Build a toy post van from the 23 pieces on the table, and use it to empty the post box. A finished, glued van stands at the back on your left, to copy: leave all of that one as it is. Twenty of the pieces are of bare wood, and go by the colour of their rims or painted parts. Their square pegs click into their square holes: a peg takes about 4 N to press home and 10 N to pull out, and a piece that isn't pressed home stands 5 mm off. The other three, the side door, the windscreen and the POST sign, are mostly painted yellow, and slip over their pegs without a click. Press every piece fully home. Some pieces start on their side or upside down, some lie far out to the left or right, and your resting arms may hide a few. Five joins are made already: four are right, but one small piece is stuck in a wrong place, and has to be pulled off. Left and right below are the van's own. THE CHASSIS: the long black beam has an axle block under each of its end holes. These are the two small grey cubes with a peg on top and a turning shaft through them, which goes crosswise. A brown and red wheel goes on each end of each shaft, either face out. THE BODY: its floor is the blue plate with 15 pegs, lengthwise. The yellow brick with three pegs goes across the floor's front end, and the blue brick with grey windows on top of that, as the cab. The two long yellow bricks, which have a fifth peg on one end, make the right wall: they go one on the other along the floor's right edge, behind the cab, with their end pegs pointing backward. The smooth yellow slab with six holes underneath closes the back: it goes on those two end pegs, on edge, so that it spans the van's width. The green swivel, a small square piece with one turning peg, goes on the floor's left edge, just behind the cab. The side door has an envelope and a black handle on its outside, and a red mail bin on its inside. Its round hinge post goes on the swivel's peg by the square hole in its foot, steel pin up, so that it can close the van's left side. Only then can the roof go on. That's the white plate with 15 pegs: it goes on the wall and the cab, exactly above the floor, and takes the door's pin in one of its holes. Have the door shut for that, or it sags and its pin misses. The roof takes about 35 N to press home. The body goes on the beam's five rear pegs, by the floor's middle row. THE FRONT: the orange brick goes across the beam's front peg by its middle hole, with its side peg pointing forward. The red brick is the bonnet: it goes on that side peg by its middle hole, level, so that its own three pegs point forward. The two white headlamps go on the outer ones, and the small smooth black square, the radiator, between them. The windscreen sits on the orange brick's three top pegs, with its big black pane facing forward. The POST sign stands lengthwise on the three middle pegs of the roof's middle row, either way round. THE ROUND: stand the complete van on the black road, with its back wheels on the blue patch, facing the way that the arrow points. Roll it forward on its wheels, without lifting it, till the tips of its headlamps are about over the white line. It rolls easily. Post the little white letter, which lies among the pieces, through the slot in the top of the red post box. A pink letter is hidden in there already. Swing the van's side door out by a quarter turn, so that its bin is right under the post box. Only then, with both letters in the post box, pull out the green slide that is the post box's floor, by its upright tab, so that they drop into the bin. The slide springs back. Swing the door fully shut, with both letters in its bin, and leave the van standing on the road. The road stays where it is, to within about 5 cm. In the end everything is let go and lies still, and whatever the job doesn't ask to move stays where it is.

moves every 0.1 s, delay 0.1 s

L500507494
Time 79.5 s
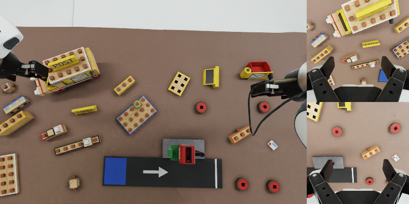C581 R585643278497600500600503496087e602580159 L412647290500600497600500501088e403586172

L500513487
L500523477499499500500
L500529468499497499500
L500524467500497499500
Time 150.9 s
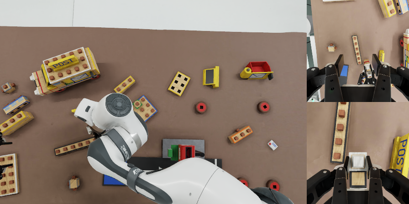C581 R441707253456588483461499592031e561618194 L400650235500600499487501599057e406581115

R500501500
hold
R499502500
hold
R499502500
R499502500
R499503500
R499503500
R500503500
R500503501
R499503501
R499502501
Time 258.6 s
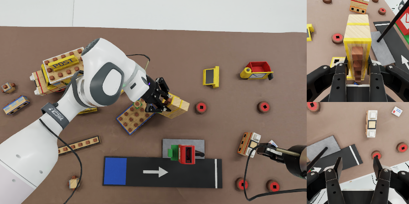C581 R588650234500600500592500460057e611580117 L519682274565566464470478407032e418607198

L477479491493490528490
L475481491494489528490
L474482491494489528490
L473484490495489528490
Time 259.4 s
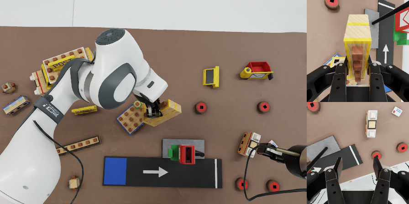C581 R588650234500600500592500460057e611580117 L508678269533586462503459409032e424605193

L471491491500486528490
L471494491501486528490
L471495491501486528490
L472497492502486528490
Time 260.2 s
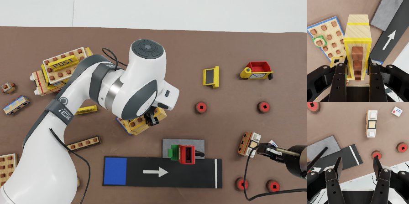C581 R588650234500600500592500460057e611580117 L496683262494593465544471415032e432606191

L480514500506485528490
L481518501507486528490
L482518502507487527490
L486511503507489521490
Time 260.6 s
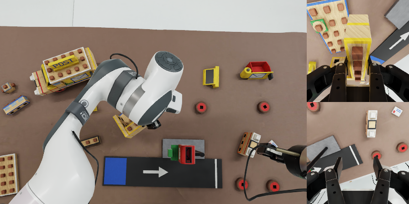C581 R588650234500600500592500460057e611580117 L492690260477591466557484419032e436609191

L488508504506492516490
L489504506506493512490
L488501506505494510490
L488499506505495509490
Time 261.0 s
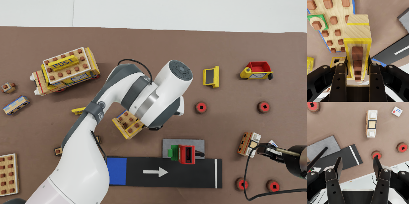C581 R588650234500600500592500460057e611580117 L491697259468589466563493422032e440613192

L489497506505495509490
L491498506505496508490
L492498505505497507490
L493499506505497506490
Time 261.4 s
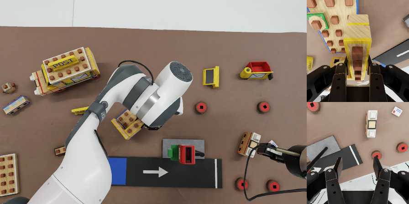C581 R588650234500600500592500460057e611580117 L490699259466588466564495424032e441614192

L493499506505497506490
L493497507505497505490
L492495507505497505490
L492493507505497505490
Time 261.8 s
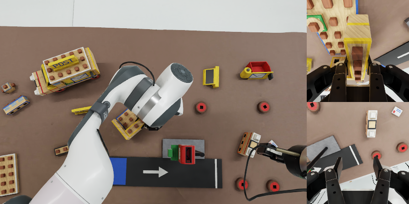C581 R588650234500600500592500460057e611580117 L490702259466588466564496424032e441615193

L492492507505497505490
L493492507505497505490
L493492506505497505490
L494492505504498504490
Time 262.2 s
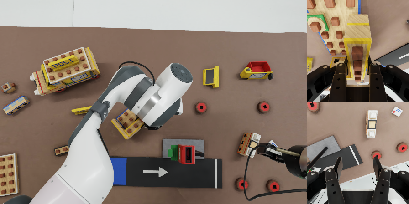C581 R588650234500600500592500460057e611580117 L490702260465587467565497424032e441615193

L497492503503499503490
L498493501
L498495499
L497496497
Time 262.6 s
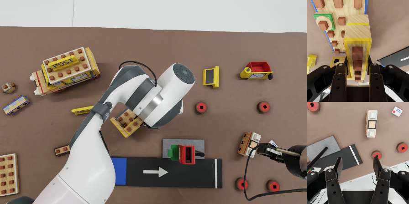C581 R588650234500600500592500460057e611580117 L489700262463588470566502425032e442615192

L497497497
L497498497
L498498498
L499499498
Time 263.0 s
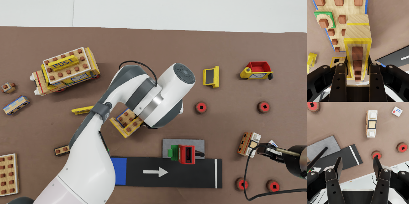C581 R588650234500600500592500460057e611580117 L489700261462587469566502425032e442615192

hold
hold
hold
hold
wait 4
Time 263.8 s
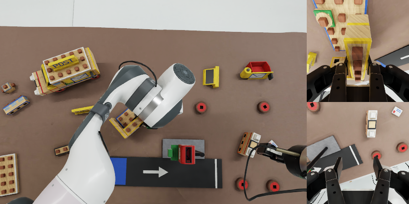C581 R588650234500600500592500460057e611580117 L488700261462587469566502425032e442615192

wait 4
L500502501
L500503501
L500504501
L501504502
L501504502
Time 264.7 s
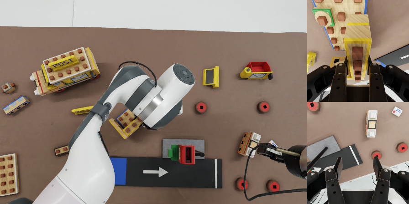C581 R588650234500600500592500460057e611580117 L488700260462587469566502425032e442614192

L501503503
L501503503
L501503503
L501504503
L501504502
L501503501
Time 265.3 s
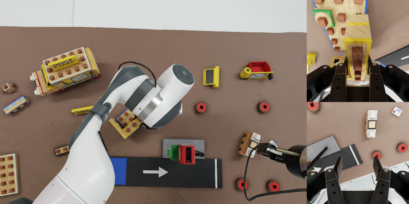C581 R588650234500600500592500460057e611580117 L488700261462587469566502425032e442614192

L501503501
L501503501
L501503501
L501503501
L501503501
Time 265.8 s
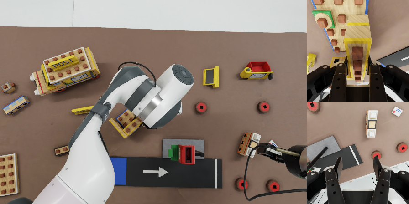C581 R588650234500600500592500460057e611580117 L488701261462587469566502425032e442614192

L501502501
L501502501
L501502501
L501503501
L501503501
L501503501
L501503501
L501503501
L501503501
L501502501
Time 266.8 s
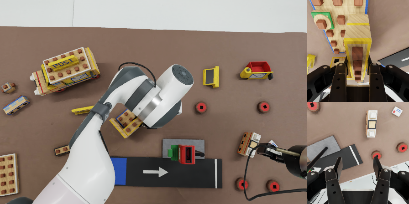C581 R588650234500600500592500460057e611580117 L488702261462587469566502425032e442615192

L501502501
hold
L500502501
L500502501
L500502500
L500502500
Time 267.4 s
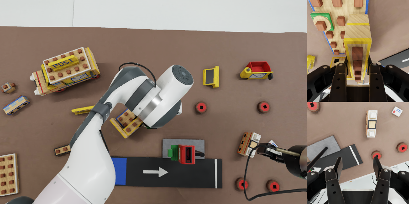C581 R588650234500600500592500460057e611580117 L488703261462587469566502425032e442615192

hold
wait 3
L500503500
L500506500
L500508500
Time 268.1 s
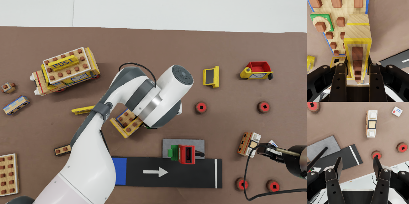C581 R588650234500600500592500460057e611580117 L488703261462587469566502425032e442615192

L500510499
L499512499
L499515499
L499518499
L499520499499500501490
L499523498
L499526498
L499529498
L499531498
L499534498
L499536498
L498539497498500501490
L498541497
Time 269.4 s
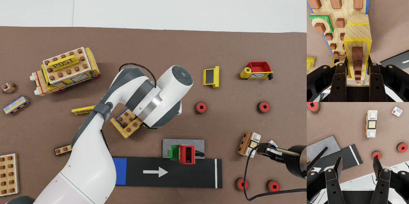C581 R588650234500600500592500460057e611580117 L488704261462587469566502425032e442616193

L498543497
L498543497
L500500500500500500490
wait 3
L500499500500500500526
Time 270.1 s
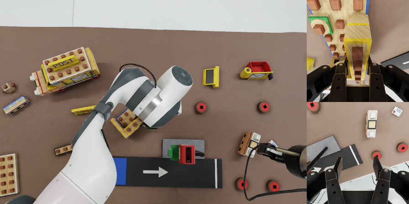C581 R588650234500600500592500460057e611580117 L488705261462587469566502425032e442616193

L500499500500500500526
L500499500500500500526
L500499500500500500518
L499499500500500500506
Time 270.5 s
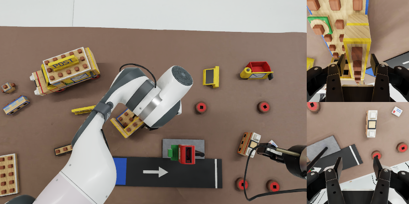C581 R588650234500600500592500460057e611580117 L489705261462587469566502425055e442616193

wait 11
L503492502
L506484505
L512470510
L516461513
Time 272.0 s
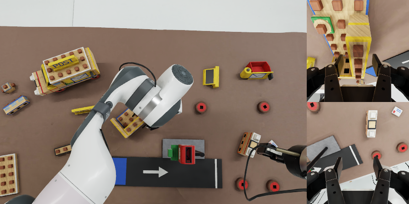C581 R588650234500600500592500460057e611580117 L489702262463588469566502425058e442616193

L502465516500500500500
L487476517501501499500
L479489514
L467496513501500498500
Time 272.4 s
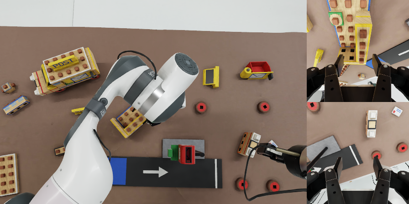C581 R588650234500600500592500460057e611580117 L488690267464589471566502425058e441616194

L459499513502500497500
L456500511503500496500
L457500516503501496500
L461500521503501495500
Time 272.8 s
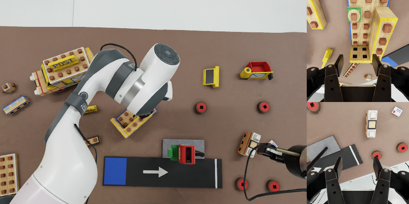C581 R588650234500600500592500460057e611580117 L477690273468591473566501425058e435612194

L467501525504501495500
L477505532504501495500
L485509537504501495500
L492510539504501496500
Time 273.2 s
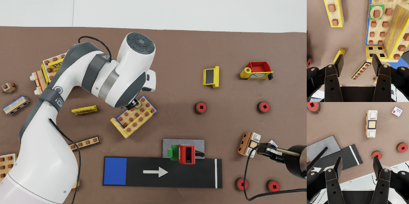C581 R588650234500600500592500460057e611580117 L469689281472593477566501425058e431609194

L505515543504500496500
L516521546504500495500
L523526546503500495500
L523531541502500496500
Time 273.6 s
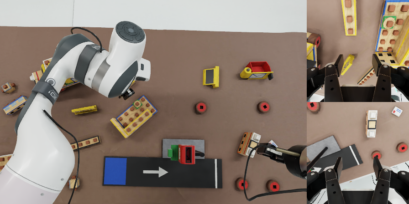C581 R588650234500600500592500460057e611580117 L468690292476595481566502425058e430615199

L521532533501500496500
L518529525501500497500
L516524518
L514517512
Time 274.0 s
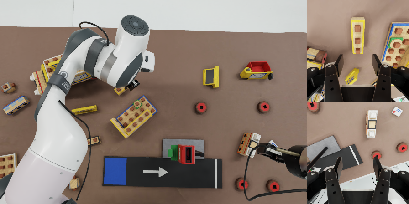C581 R588650234500600500592500460057e611580117 L472698301478596484566502425058e434629206

L511514506
L510515503e505520505
L508516500
L506515498e501500500
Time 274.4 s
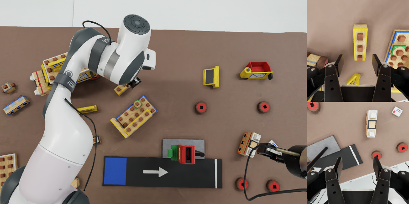C581 R588650234500600500592500460057e611580117 L473702304478596484566502425058e435637208

L506515499e500497499
L506517498
L505515497e500495498
L505512497
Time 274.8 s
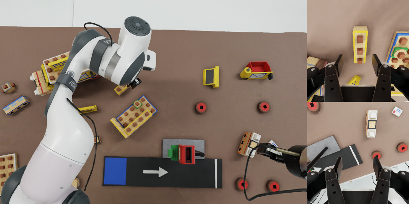C581 R588650234500600500592500460057e611580117 L473704304479596484566502425058e435637208

L504508497
L504505497
L504504497
L504504497
L504504497
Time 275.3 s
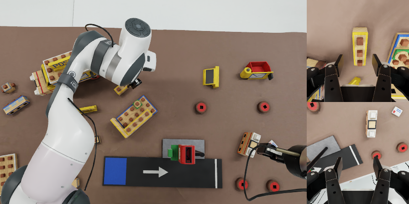C581 R588650234500600500592500460057e611580117 L473705304479596484566502425058e435637208

L504503497
L503501498
hold
Le499495499
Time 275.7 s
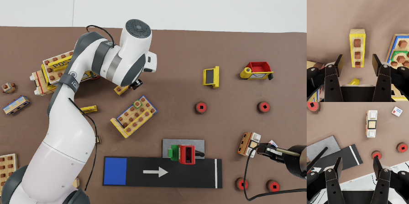C581 R588650234500600500592500460057e611580117 L475706303480597483566501425058e435637208

Le499495499
Le499495499
Le499495499
Le499495499
Le499495499
Le499495499
Le499495499
Le499495499
Le499495499
L498508498e497488498
L496514497500500499500e495484497
L496517497
L494517495
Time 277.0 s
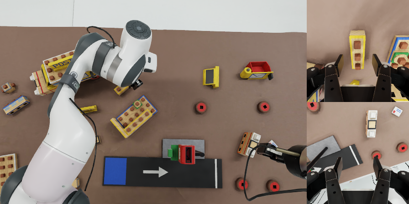C581 R588650234500600500592500460057e611580117 L475709304480597484565501424058e435636208

L493514494
L494511495
L495510495
L496509495
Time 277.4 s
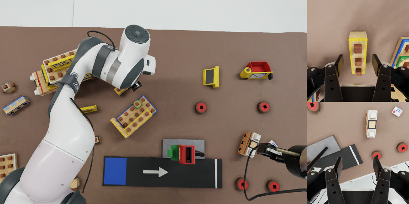C581 R588650234500600500592500460057e611580117 L473713303480597484565501424058e434634207

L496510496
L497509496
L498507497
L498504497
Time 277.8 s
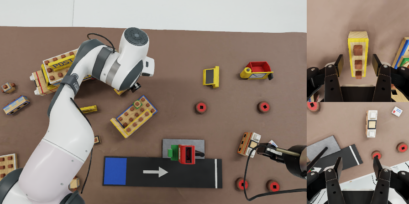C581 R588650234500600500592500460057e611580117 L472715302480597484565501424058e434632207

L499502498
L499501498
hold
hold
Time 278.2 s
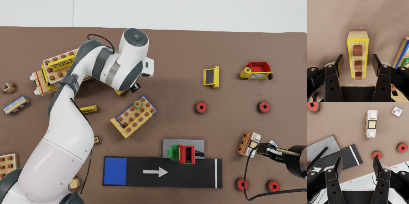C581 R588650234500600500592500460057e611580117 L472716302480597484565501424058e434632207

hold
hold
L502500498
L502500499
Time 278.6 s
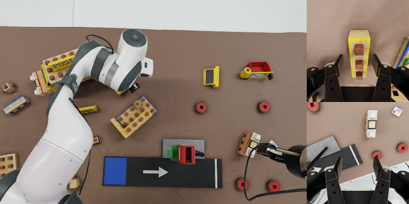C581 R588650234500600500592500460057e611580117 L471716302480597484565501424058e433631207

L503500499
L502500500
hold
hold
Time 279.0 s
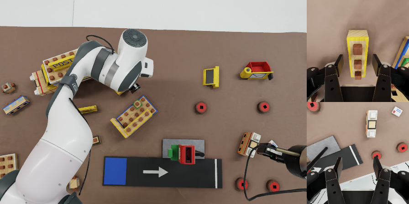C581 R588650234500600500592500460057e611580117 L472716301480597484566501425058e433630207

hold
L500500501500501500460
L500500501500501500460
L500500501500501500460
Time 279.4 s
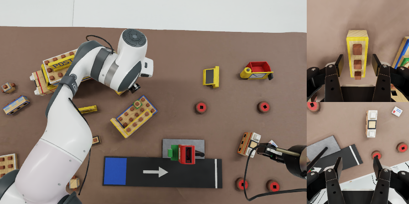C581 R588650234500600500592500460057e611580117 L472716301481597483566500425049e433630207

L500500501500501500460
L500500501500501500468
L500500501500501500468
L500500501500501500468
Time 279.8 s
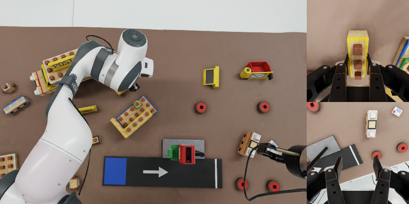C581 R588650234500600500592500460057e611580117 L472716301481597483566500425032e433630207

hold
hold
hold
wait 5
L499490501
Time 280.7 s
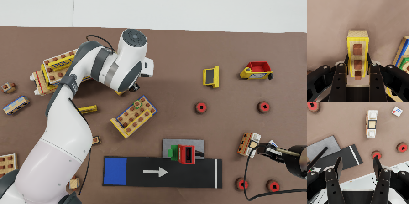C581 R588650234500600500592500460057e611580117 L472716301481597483565500424032e433630207

L499481501
L499463500
L498448497
L498437495500495500490
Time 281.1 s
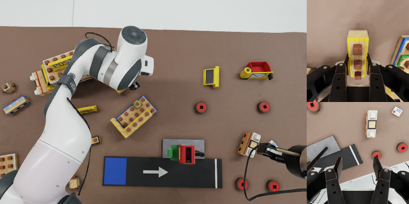C581 R588650234500600500592500460057e611580117 L473711303481597485565500424032e433630206

L498432495501490500490
L499438494502483499490
L501447494502476499490
L504458493502473498490e498499501
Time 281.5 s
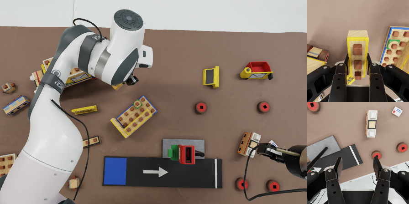C581 R588650234500600500592500460057e611580117 L472691303483597486571502430032e432627205

L506465492501471498490
L510470489501471498490
L513472486500471499490
L517476483500471499490e501488493
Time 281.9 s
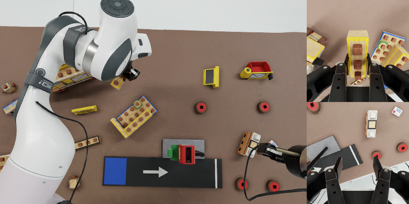C581 R588650234500600500592500460057e611580117 L474680302490598485587502451032e431626205

L519478481500471499490
L521483478499471500490
L521486476499471500490
L521491476499471501490
